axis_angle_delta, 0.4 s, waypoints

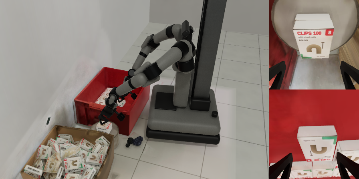R 434 -156 59, 30 -9 -95, 29 96 1, 70. L 462 277 209, 35 -9 -93, 23 97 -1, 85. Camera 93 1577 1354, 11 -82 -56, -99 -13 0

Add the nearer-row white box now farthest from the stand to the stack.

right position: 0.3 0.1 0.5; rotation: -0.70 -0.03 0.71 0.7; gripper: 8.2
left position: -0.5 0.1 1.1; rotation: 0.08 1.00 0.01 1.1; gripper: 8.6
